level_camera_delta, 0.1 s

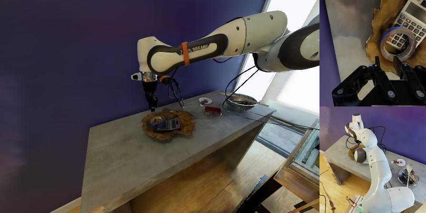R -58 328 513, -1 100 0, 43 0 -90, 35. Camera 445, -2 53 85, 100 3 0

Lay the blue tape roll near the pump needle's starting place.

R502509501500500500501
